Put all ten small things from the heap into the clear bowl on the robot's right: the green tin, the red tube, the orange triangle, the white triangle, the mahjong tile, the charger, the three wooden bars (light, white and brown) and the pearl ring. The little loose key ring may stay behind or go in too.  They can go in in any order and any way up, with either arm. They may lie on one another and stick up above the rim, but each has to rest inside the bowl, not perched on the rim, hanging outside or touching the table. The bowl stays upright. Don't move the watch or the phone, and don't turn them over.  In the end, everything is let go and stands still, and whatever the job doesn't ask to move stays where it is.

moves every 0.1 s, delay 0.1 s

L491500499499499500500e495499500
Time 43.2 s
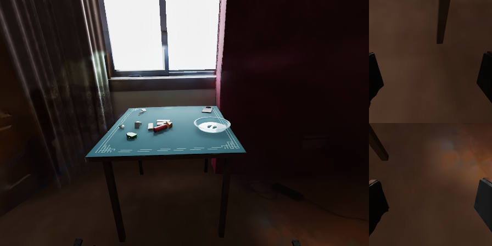C522 R615706379501569573600498500072e617657248 L384703381499568574600502499072e379657250 E500523

L472498497498497500500e483497501
L442493493496494501500e466493500
L418485489495491502500e450488500
L404471488495490503500e439481501
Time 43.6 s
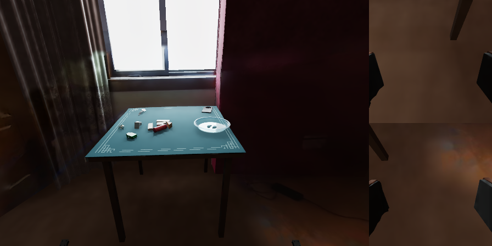C522 R615706379501569573600498500072e617657248 L366701378493571570600503507072e368654249 E500523

L400456487495491503500e432472502
L406439489497492503500e429464504
L419425492498494503500e430456506
L437417495498497503500e435449510
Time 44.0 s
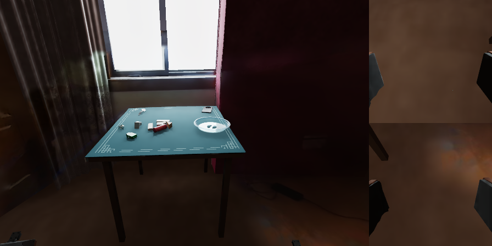C522 R615706379501569573600498500072e617657248 L325681372481575563598508521072e341642250 E500523

L456413498498499503500e442445512
L475416499498502504500e451445513
L490425499499504504500e462448513
L500439499498504503500e472456512
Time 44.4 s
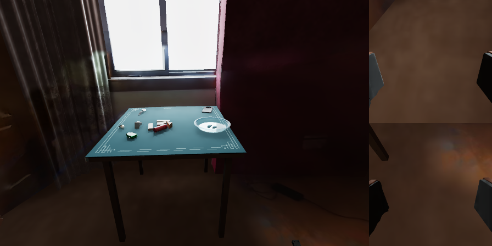C522 R615706379501569573600498500072e617657248 L309645370477576561597513521072e318620255 E500523

L505455499498504503500e481466511
L505474501499503502500e490480506
L503492501e496493502
hold
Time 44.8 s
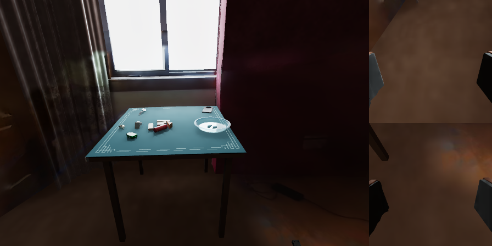C522 R615706379501569573600498500072e617657248 L310629370476576560597517516072e310607258 E500523

hold
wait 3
L494499498499499500500e499498499
L478495492497495501500e495489499
L459488485494491503500e490478501
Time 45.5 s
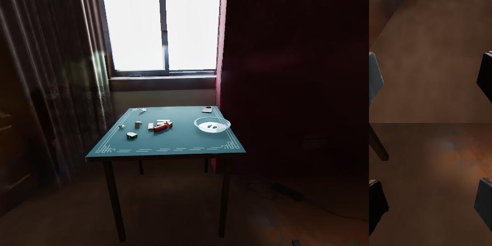C522 R615706379501569573600498500072e617657248 L308629369476577558597517518072e309605259 E500523

L446479479491487503500e486466504
L441466475489484503500e485456508
L444453474490482502500e487448513
L455443477491483500500e490444517
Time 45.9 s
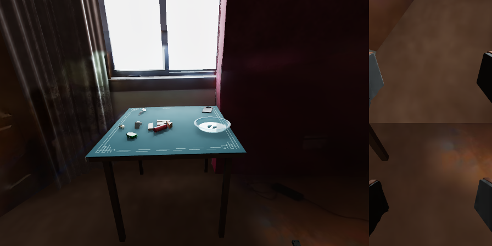C522 R615706379501569573600498500072e617657248 L285618359462583540591524535072e304590261 E500523

L473437483492485497500e495442524
L494434491493487494500e501443531
L515436499493491491500e507446537
L534442507494496488500e513451540
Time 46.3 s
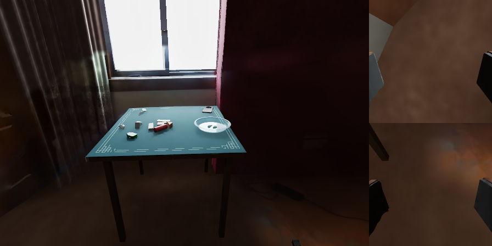C522 R615706379501569573600498500072e617657248 L277592352462590520583524551072e303567272 E500523

L549452512494500486500e518459542
L559461514493503485500e522467543
L563472514492506485500e524474542
L561480512492508486500e524481537
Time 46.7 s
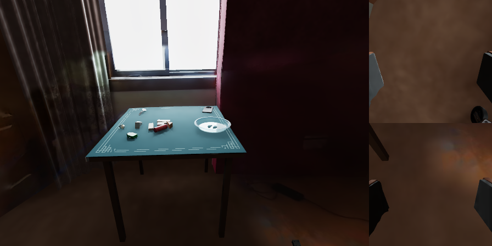C522 R615706379501569573600498500072e617657248 L298573355482598510587511549072e311551288 E500523

L553486509492508488500e521488531
L540491506494506491500e517492523
L524496503497504495500e510497513
L509498501e504499505
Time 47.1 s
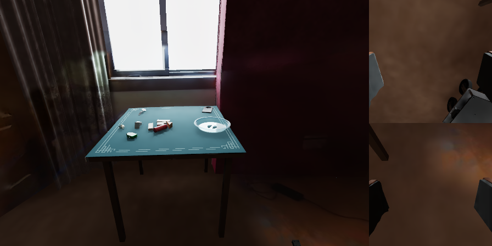C522 R615706379502569573600498500072e617657248 L318568359498600501592501539072e319545300 E500523

L501500501
hold
hold
hold
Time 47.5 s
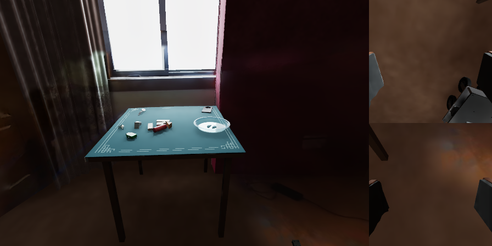C522 R615706379501569573600498500072e617657248 L319568359499600500592501539072e319545301 E500523

B505498499
B510497496
B514496494
B518495493
B519494492
B519494492
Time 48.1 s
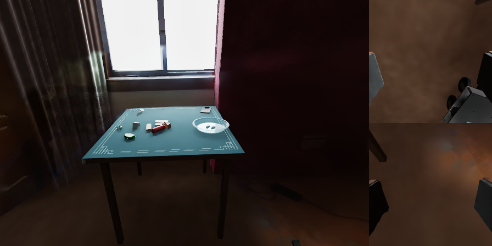C521 R618706378501569573600498501072e620657247 L321567357499600500592501539072e322545300 E500523

B519494491
B519494491
B519494491
B519494491
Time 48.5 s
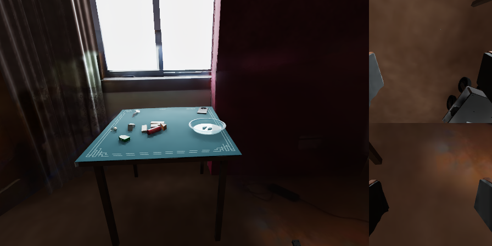C522 R616706382502569573600498500072e617657251 L319568364499600500592501538072e320545306 E500523

B519494491
B519494491
B519494492
B519494491
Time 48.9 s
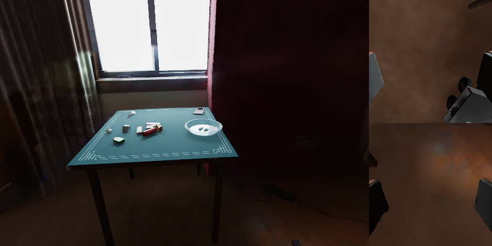C522 R618706384501569573600498501072e621657253 L322567363499600500592501539072e323545305 E500523

B519494491
B519494491
B519494491
B519494491
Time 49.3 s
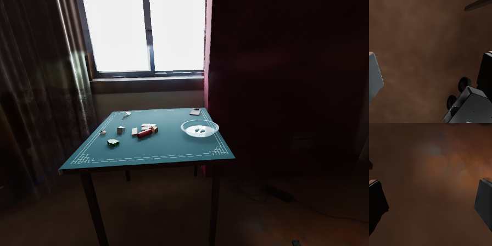C522 R618706383501569573600498501072e622657252 L322568360499600500592501540072e323545302 E500523

B519494491
B519494491
B519493491
B519493491
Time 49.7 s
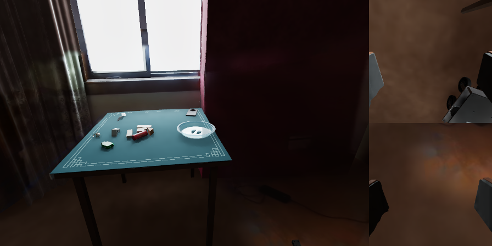C522 R618712378501569573600498501072e621663247 L322573356499600500592501540072e323551298 E500523

B519494491
B519494492
B519494492
B519494491
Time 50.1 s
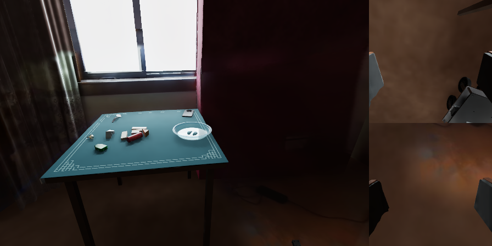C522 R616708382501569573600498501072e620659251 L320569359499600500592501540072e321547301 E500523

B519494491
B519494491
B519494491
B519494491
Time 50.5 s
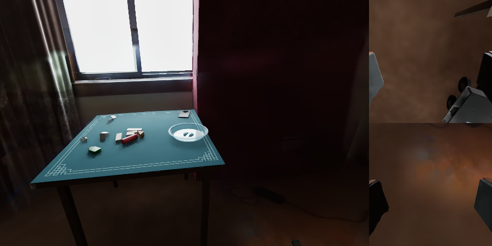C522 R616707380501569573600498501072e619658249 L319569358499600500592501539072e321546301 E500523

B519494491
B519494491
B519494491
B519494491
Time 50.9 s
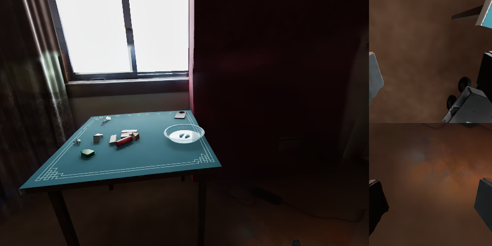C522 R615709383501569573600498501072e618660252 L319571360499600500592501540072e320548302 E500523

B519494492
B519494492
B519494491
B519494491
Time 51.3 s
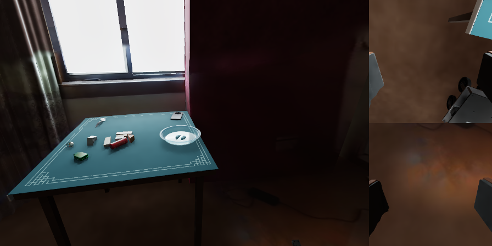C522 R618707381501569573600498501072e622658250 L322568359499600500592501540072e323546301 E500523

B519494491
B519494491
B519494491
B519494491
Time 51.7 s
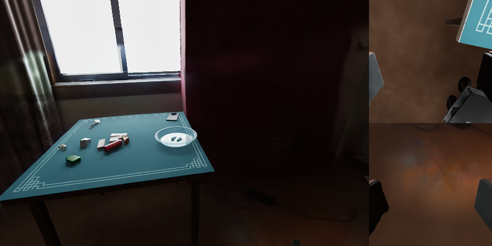C522 R617709381501569573600498501072e620660251 L321570360499600500592501539072e322548303 E500523

B519494491
B519494491
B519494491
B519494491
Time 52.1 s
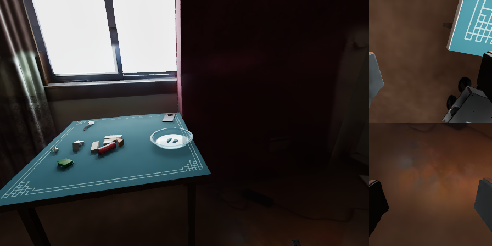C522 R618707381501569573600498501072e621658250 L322569360499600500592501539072e323546302 E500523

B519494491
B519494492
B519494492
B519495491
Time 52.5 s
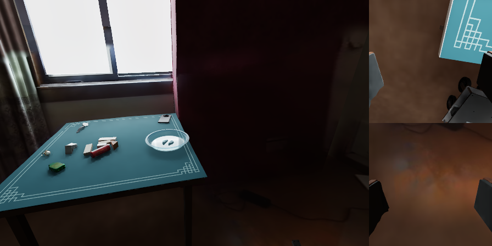C522 R616711383501569573600498501072e620662252 L320572360499600500592501540072e321550303 E500523

B519495491
B519495491
B519494491
B519494491
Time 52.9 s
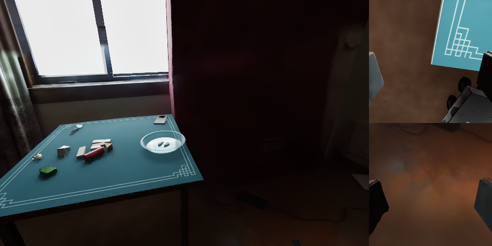C522 R616706380501569573600498501072e619657249 L320568359499600500592501539072e321545302 E500523

B519494491
B519494491
B519494491
B519494491
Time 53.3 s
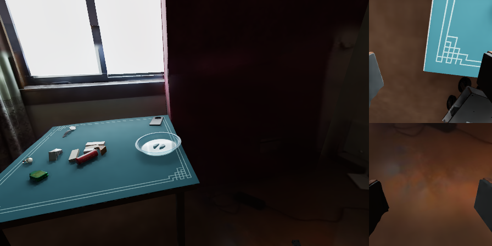C521 R617708383501569573600498501072e620658252 L320569361499600500592501539072e321546304 E500523

B519494491
B519494491
B519494492
B519494492
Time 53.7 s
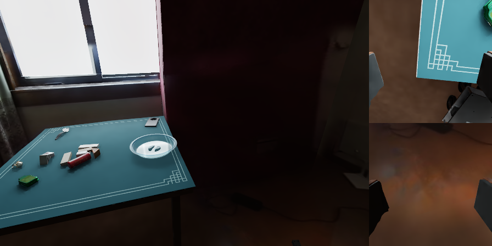C522 R617709381501569573600498501072e620660250 L321571359499600500592501539072e322548301 E500523

B519494491
B519494491
B520494491
B520495491
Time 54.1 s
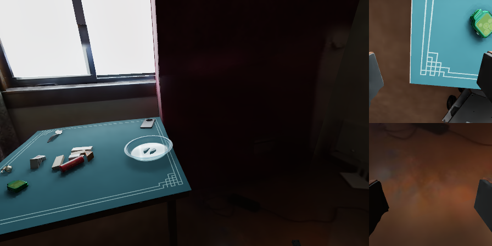C522 R612707382501569573600498501072e615658251 L316569361499600500592501539072e317546303 E500523

B520495491
B519495491
B519494491
B519494491
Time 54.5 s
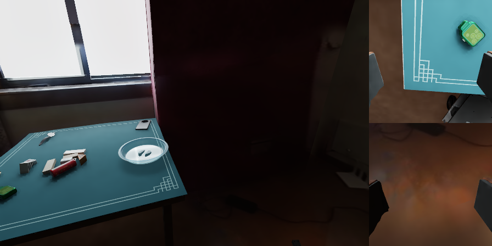C522 R618709383502569573600498500072e620660252 L321570364499600500592501539072e322548306 E500523

B519494492
B519494491
B519494491
B519494491
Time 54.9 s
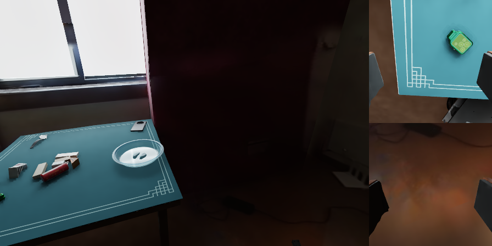C522 R615708380501569573600498501072e618659249 L319569359499600500592501539072e320547301 E500523

B519494491
B519494491
B519495491
B519495491
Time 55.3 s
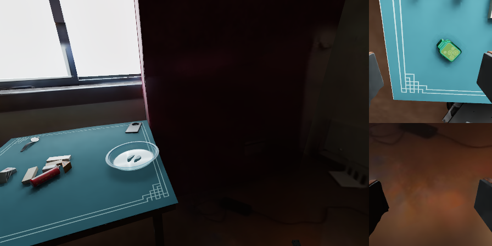C522 R616707380501569573600498501072e619658249 L319569358499600500592501539072e320546300 E500523

B519495491
B519494491
B520494491
B520494492
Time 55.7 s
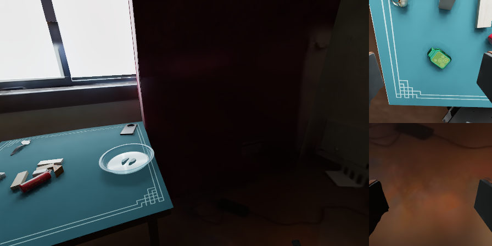C522 R617706380501569573600498500072e619657250 L320568360499600500592501539072e321545302 E500523

B520494492
B519494491
B519494491
B519495491
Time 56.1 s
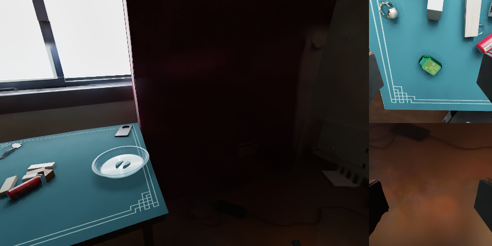C522 R616708378501569573600498500072e619659247 L320569358499600500592501539072e321547300 E500523

B519495491
B519495491
B519494491
B519494491
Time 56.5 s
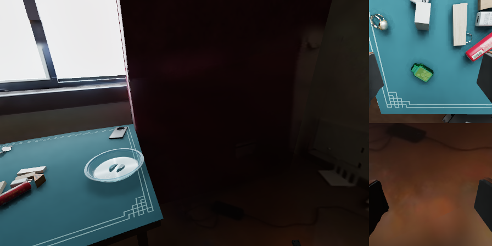C522 R617706379501569573600498501072e619657248 L320568358499600500592501539072e321545301 E500523

B519494491
B519494491
B519495491
B520495491
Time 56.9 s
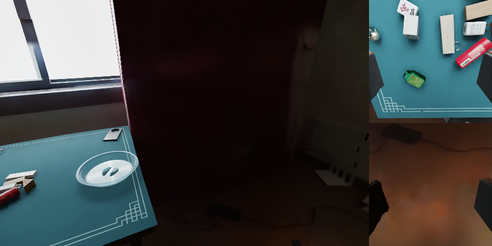C521 R612708378501569573600498501072e615659247 L316570357499600500592501539072e317547299 E500523

B520495491
B520494492
B519494491
B519494491
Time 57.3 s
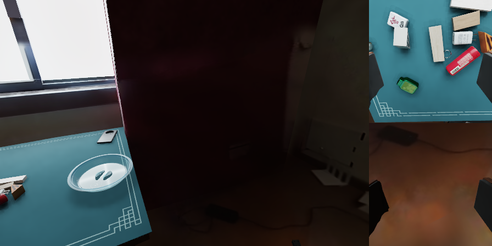C522 R619706382501569573600498500072e621657251 L323567362499600500592501539072e323545304 E500523

B514496494
B510497496
B505498498
hold
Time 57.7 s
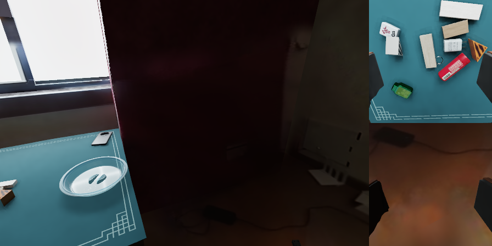C521 R617706382501569573600498500072e619657251 L320567362499600500592501539072e321545304 E500523

hold
hold
E704573
E704573
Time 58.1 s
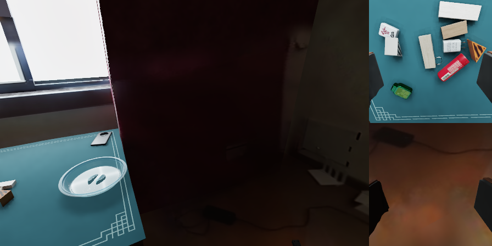C522 R617707379502569573600498499072e618658248 L321569362499600500593501538072e321546305 E505524

E660530
E590502
E526501
hold
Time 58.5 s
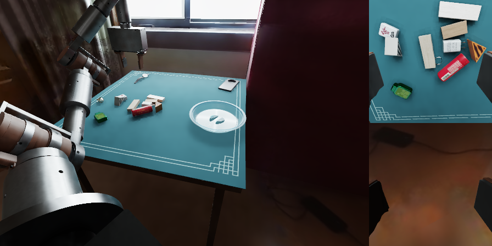C536 R683706272547569555578498437072e602657169 L441567444499600501596501472072e405545399 E540537

hold
Le500500500
L501501500500503500500e501500500
L502504502500508500500e501501500
L503507503500511500500e501502501
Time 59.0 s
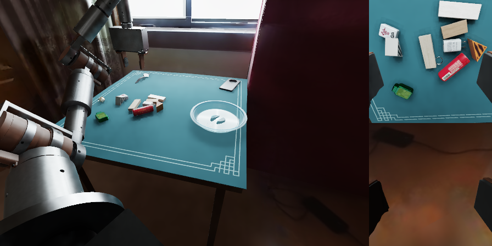C536 R684706271547569555577498437072e602657168 L442568444499600501595501468072e406545399 E541537

L504508504500513500500e502503501
L505510505500516500500e502503501
L506512505499518500500e502503501
L506513505499520500500e502504501
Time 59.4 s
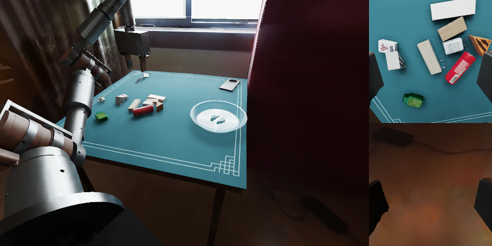C536 R684706271547569555577498437072e602657168 L444571446500600501585500447072e407546400 E541537

L506514506500522500500e502505501
L506515506500523500500e502506501
L506516506500524501500e502506501
L506516506500525501500e502505501
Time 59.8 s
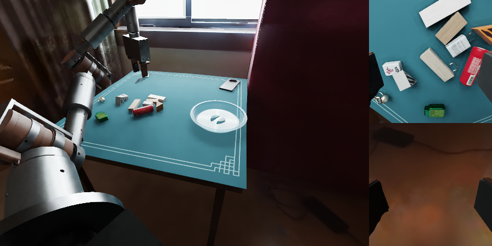C536 R684706271547569555577498437072e602657168 L447577449500600500562500421072e407548400 E541537

L506517506500525500500e501506501
L506517506500525500500e501507501
L505517506500525500500e502506501
L505517506500525500500e501506501
